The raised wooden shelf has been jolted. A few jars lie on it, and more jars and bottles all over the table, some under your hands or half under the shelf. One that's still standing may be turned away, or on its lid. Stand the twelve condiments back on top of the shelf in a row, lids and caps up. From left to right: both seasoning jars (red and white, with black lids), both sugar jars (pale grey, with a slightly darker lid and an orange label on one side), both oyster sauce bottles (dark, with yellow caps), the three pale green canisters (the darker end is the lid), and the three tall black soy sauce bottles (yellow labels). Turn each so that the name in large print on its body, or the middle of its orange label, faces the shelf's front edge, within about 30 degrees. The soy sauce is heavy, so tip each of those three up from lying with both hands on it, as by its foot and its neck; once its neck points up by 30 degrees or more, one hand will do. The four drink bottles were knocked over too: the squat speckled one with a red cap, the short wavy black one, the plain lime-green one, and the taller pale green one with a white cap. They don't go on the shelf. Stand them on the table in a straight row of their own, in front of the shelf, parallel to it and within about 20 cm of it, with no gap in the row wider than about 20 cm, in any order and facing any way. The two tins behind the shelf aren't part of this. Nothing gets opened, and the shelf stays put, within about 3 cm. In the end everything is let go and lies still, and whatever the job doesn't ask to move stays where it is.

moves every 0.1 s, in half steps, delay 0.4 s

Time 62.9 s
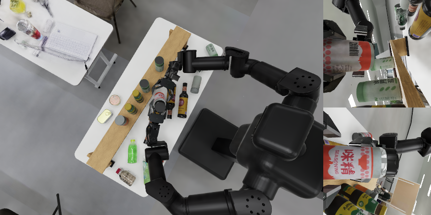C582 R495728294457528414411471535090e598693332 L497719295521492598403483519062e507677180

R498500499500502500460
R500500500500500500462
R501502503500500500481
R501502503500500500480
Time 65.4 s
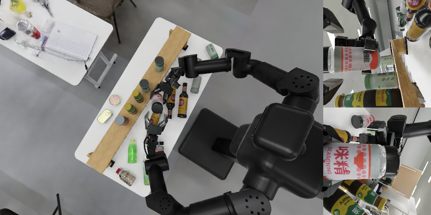C582 R488729291437525426424460551062e603696332 L493719278516491598402487515087e509675168

R491500490503530519490 L504496484500478474500
R491502490503530519490 L504496484500478472500
R493498486503530519490 L503496486500476474500e517502468
R494500489503532519490 L506498490500476474500e516502472
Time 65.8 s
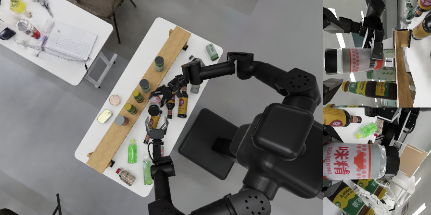C582 R483729290418517445445448566062e610701331 L492717273498489599400503498087e511673160

R496498488503530519490 L504494491502476475500
R498500488501530518490 L504496491500478474500
R497498490501528518490 L503498493500476474500
R497500490503524514490 L503496493502476475500
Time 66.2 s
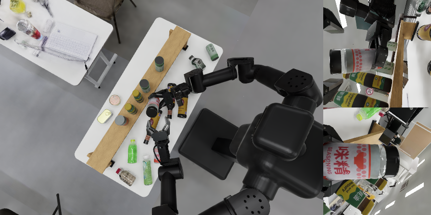C582 R481729290406506467470440574062e614705327 L491716271478492597405522480087e513672154

R499502493503516510490 L504496495502476473500
R501502492500508506490 L503498497502476473500
R500500496 L500498504503480477500
R500498494 L497498512501484481500
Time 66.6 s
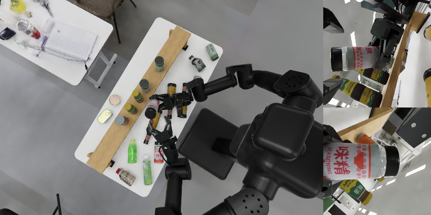C582 R480729290401494489496435576062e615710320 L491716269459498591416539463087e515672152

R500498496 L485498526501488487500
R500498496 L478500539501492492500
R500496496 L473500541
L475500535
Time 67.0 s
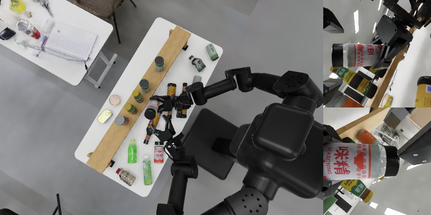C582 R480729289401490495502435576062e615712317 L490716268444507583432553450087e515674153

L478500528e498512516
L485500520e501512509
L488504514
Re496494511 L490504515
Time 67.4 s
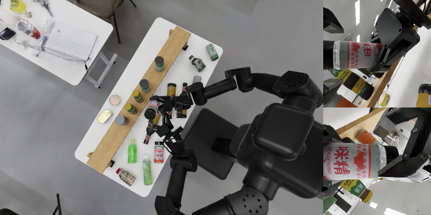C582 R480729289401490495503435576062e614712317 L486717275440510580438557446087e512676159

Re496492511 L490502513
L490500513
R499500504 L490500513
L491498511
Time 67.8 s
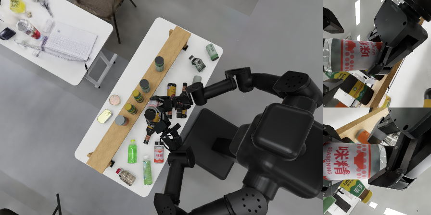C582 R480729289401490495503435576062e614712317 L482717279440510580438557446087e512677162

L492498510
L495498507502502501460
L499498504502502501460
L497500501499500502466
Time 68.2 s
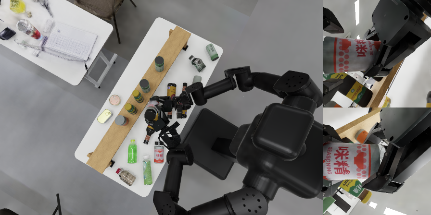C582 R480729289401490495503435576062e614711318 L481717282440510580438557446087e511678164

L500500500499500502480
L500500500500500500480
L498502499500500500480
hold
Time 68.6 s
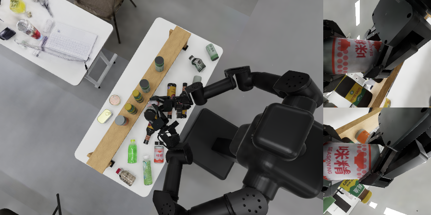C582 R480729289401490495503435576062e614711318 L480717283441509580437557447062e511678164

hold
hold
hold
R502502501501500498526 L500500500
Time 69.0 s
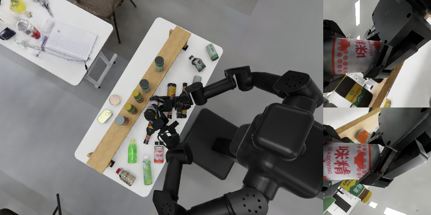C582 R480729289401490495503435576062e614711318 L480717283441509580437557447062e511678165

R502500501501500498526 L502498501
R502502501500500500521
R502504501500500500506 L502494501
R510504502 L504494501
R517502500 L503494503
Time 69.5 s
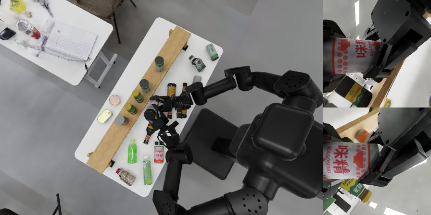C582 R480729289401490495503435576073e614711318 L480718283441510580437557447062e511678165

R540508501 L496494494499502502490
R561510503 L487496484496504505490
R574514504 L470496467491506505490
R577514503 L461496456487508506490
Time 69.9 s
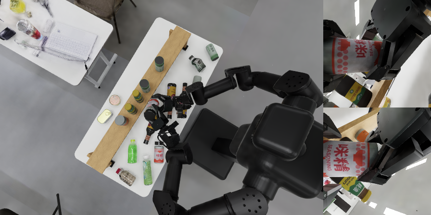C582 R481728289401490494503435576087e615711319 L480718283441510580437557447062e511678164

R562514501 L464492460489506506490
R532512500 L463492459488508508490
R511506500 L459494451486510507490
R503500499 L448492442485508509490
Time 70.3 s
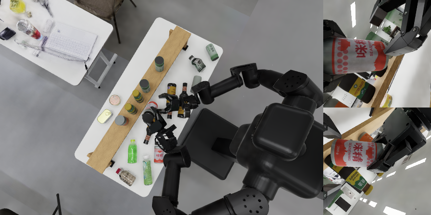C582 R493729290401489495503435576087e624711322 L477718278444513582434553447062e512674159

L447492444485508509490
L447492444484508509490
L447492444484508509490
L445488443485508509490
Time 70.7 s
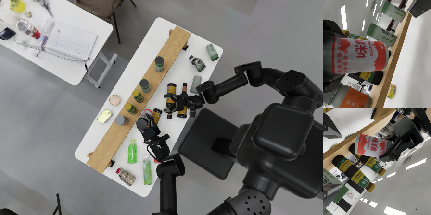C582 R498731290401490495503435576087e630711324 L469718269449518584427544447062e513666151

L445488443485508511490
L443488443485508511490
L444490445485508509490
L443488443485508509490
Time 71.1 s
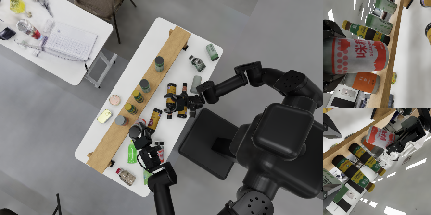C582 R498731290401490495503435576087e630711324 L460718257455526585421533448062e517660143

L445488443485508509490
L445488443485508509490
L445490443485508509490
L445490443485506509490e503502499
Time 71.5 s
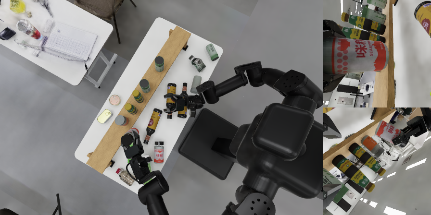C582 R498731290401490495503435576087e630711324 L451718246460534585415522452062e519656140

L442490446485508509490e497506503
L440496450485508509490
L449498460489506506490
L445500482491504505490
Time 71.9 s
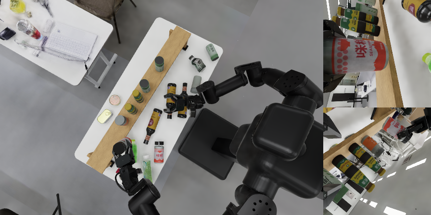C582 R498731290401490495503435576087e630711324 L441717235465542584411512457062e519654139

L432502497493504506490
L451498504
L461504510
L465510516
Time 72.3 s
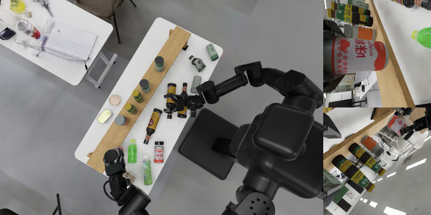C582 R498731290401490495503435576087e630711324 L431717225468548581408503462062e517655141

L470512520
L475508514
L482510508
L487512506
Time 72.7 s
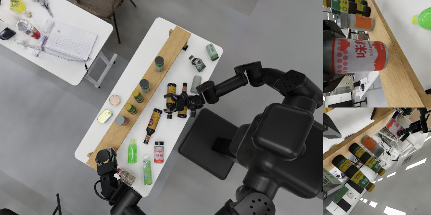C582 R498731290401490495503435576087e630711324 L422719226468550581407500463062e512657149

L492514503
L494512504
L494512504
L492512503
